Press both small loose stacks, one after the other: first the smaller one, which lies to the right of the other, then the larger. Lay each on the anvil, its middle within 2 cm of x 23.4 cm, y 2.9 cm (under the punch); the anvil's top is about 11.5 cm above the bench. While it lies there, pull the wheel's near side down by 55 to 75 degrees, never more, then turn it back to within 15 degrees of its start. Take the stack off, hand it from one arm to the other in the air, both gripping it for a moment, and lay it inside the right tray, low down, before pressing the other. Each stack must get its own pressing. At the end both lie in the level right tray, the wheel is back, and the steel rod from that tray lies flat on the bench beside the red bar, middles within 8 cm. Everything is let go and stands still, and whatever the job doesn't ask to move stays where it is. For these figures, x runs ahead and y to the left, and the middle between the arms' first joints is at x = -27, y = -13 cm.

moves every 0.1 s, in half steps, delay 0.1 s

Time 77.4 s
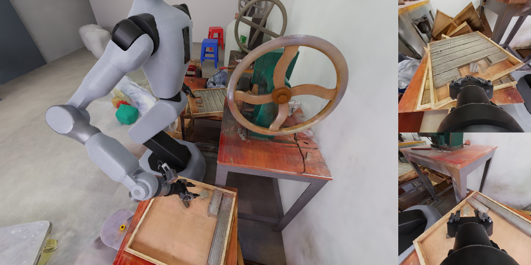C543 R496696357563572531545500411053e383596370 L486708587568571482474500403000e419569572

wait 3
L501498494499502496540
L503496485497504492540
L503496483496502491540
L505494485496502489529e478528465
L503494485496502491516e473530460
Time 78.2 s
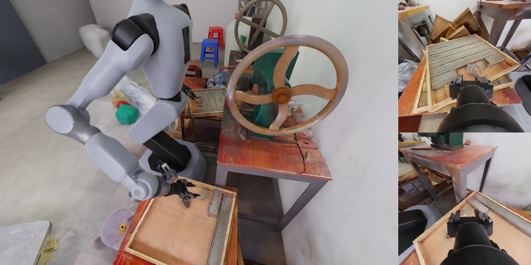C543 R496696357563572531545500411053e383596370 L486707582571567477470499405050e418572570

L509492494500498490507
L517494491498500488500
L516500485496502489500
L518512489499502494500e494538469
L521522490e494542465
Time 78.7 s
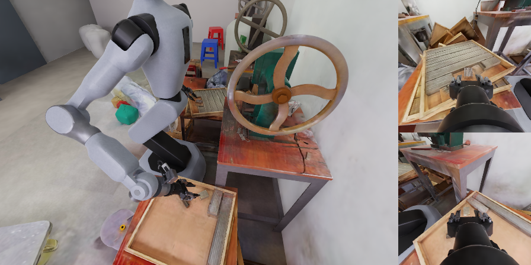C543 R496696357563572531545500411053e383596370 L488708578575561474468499405057e416578564

L531518501
L531520501
L516514501500498498460
L508506501500500500460e497516484
L502502502500500500460e494510487
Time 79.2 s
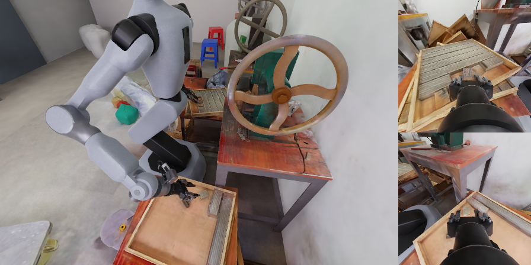C543 R496696357563572531545500411053e383596370 L493711578576560475469500405043e416584561

L502500502500498500461
L502500502500498500461
L502500502500498500461
hold
hold
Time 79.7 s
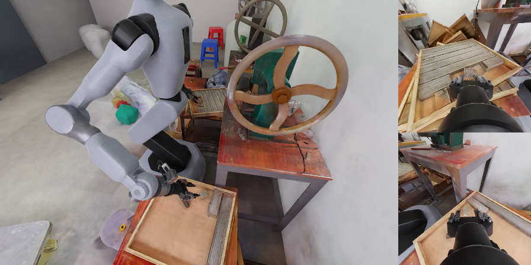C543 R496696357563572531545500411053e383596371 L493711578576560475469500405040e415583559

R508466501506500487500 L498470500
R514432501512500474500 L498438500
R518402501513500461500 L512400488502506498490
R523382504516500454500 L525382469502510498490
R525376504510498455500 L548388441499516496490e470420501
R527374505504496455500 L563404422499520496490e483436505
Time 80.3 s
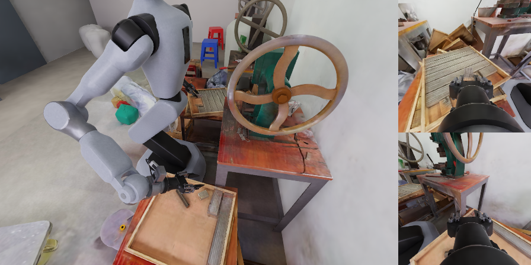C543 R501672358581545539546496411053e380596375 L495693574574562473466499406040e408569561

R533372512496494456500 L574410414499522496490
R533376514491494459500 L574414414499522496490
R536372520480492459500e502524534 L574416412499522496490
R539374524473492460500e509532539 L571418410500522498490
R545370526465492462500 L573418410499522496490
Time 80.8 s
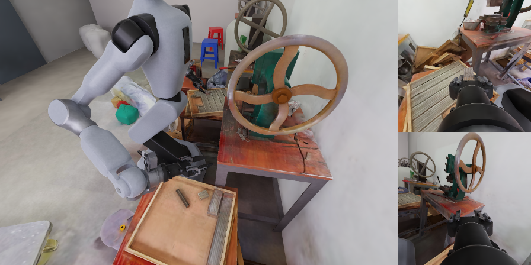C543 R509640362589515543545470416053e379599381 L511673553568561460450499413040e407556564

R546372530457490465500 L575418407499522496490
R544380533452492470500 L572424406502520498490
R544388533450494470500e530544531 L574424403499518496490
R543390535448494471500e542552529 L573428399499516496490
R544388533448496471500 L575430399499514496490
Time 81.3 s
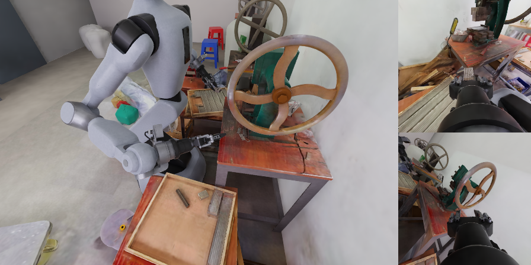C543 R522609370589509545535424445053e385606386 L530654529560562450437499423040e415554573

R543388533448494473500 L576430393497512494490
R543390535448494473500 L577434395497512494490
R543392535446494473500e559532469 L576440393497510496490
R541392535446494473500 L576442391499508496490e581582532
R541390535446494471500 L573444385497506496490e596588527
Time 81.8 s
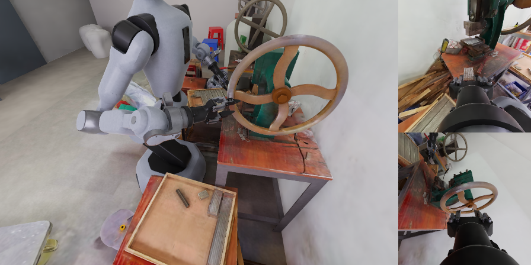C543 R532586376589510544519403484053e396613382 L548643508557562446432499427040e429564581

R541392535446494473500 L575446385497504494490
R541394537446492473500 L573450385497506494490
R541394537446492473500 L571452386497504496490e661570514
R539396538448494473500e564452395 L560458404e648546508
R539396538449494475500e557430388 L545468423499504496490
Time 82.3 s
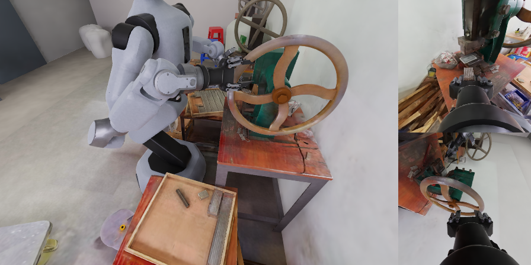C543 R544559383590510543495406533053e415613363 L566632481557561445431499427040e460584586

R532418531456494481500 L525482459
R527430526464496482500 L510490486e544468519
R515464514482498491500 L502498498e526464520
R503490506e495476483
Re486486492
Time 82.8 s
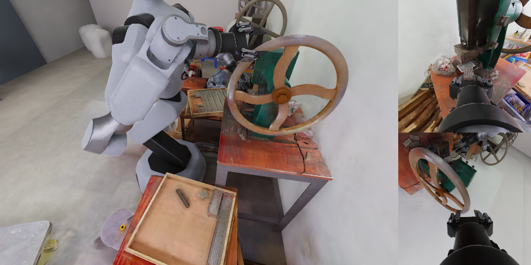C543 R550542388590510543481421559053e426600345 L570629474557561445431500428040e476584587

R502504498
R502500498
hold
hold
hold
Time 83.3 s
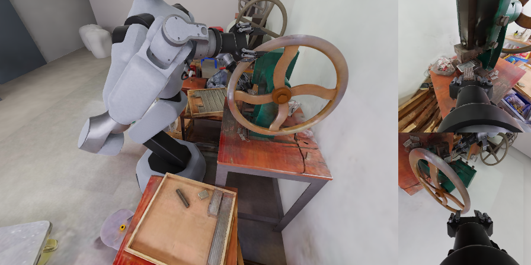C543 R550542388590511543481421559053e425598343 L570629474557560444431500428040e477585586

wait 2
R511502506 L508502486500488500490
R521504513 L514504475500476500490
R524504518 L512498451496472499490e555568454
R524504518e495464474 L513498447498470498490e568576437
R526504518e493458471 L512498445498470500490
R525510516 L514498443498468500490
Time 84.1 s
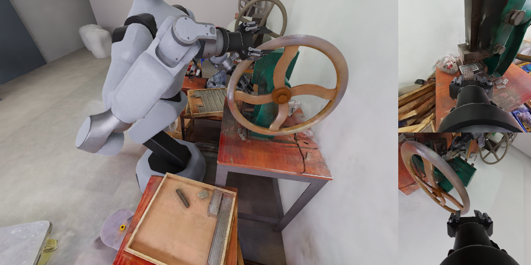C543 R556542391590510543481421558053e427594340 L575631468570561463452501412040e485600575

R524506518 L528502450498472498490e547578398
R524504518 L536504453496480499490
R523504516e514478485 L540508473498486500490
R523504516e514478485 L537508481500492500490e548502475
R514506510498498500460 L523504494502496500514e540488499
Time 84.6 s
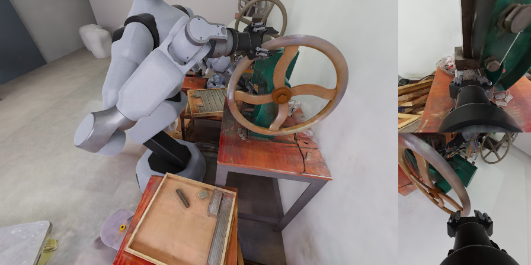C543 R562543395590510543481421558053e430590337 L582633459576561477472499404040e494617554

R505502505498498500460 L510496498502500498513
R500502500500500500460 L501498496500502500511
R498498502500500498470
R498498502500500500470
R498498502500500500470
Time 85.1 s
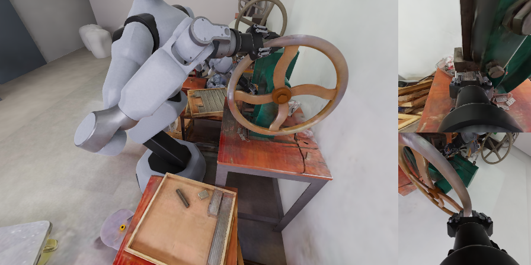C543 R564544396590510543481421559031e431589336 L584633458576561478472500404051e499615554

hold
L477496508500502500500
L454492516500506500500
L443488522500514500500e498438582
L446486526500518498500e511408604
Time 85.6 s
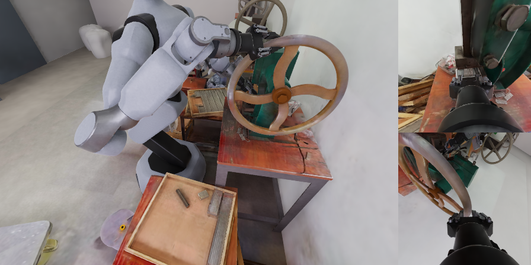C543 R564544396590511543481421559031e431588336 L579632460576561475469500405051e497613559

L466492516500512498500
Re495492497 L484500503
Re495492497 L496500499
hold
hold
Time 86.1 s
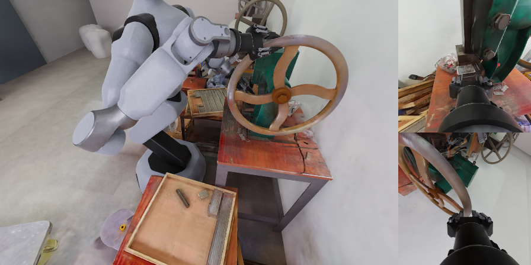C543 R564544396590511543481421559031e430589336 L574631463574560470463500407051e498602571

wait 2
R494502501499498496490
R486504502498498490490
R470512505496500480490
R457518508495500472490
R445528512494500465490e400578597
R439536511495500460490e384564614
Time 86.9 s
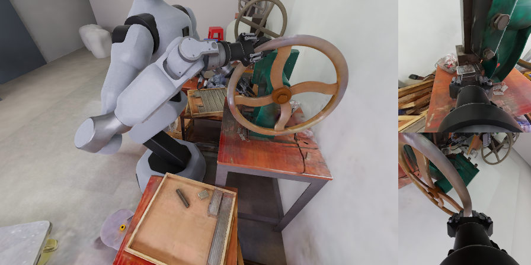C543 R557546397590496543467429562031e419600348 L573631463574560470463500407051e498602571

R439544511495498462490
R445548510495498462490
R451552509497500460490
R455556508497500460490e441504578
R459562507497498462490e465502555
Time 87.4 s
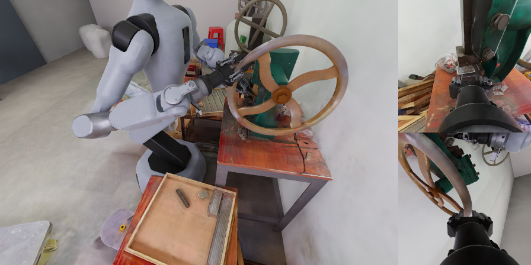C543 R543557400582466545443452567031e397611376 L573631463574560470463500407051e498602571

R463564507495498462490
R470568505497498460490
R474570505497498460490
R482564503496498464490
R488560502497500470490
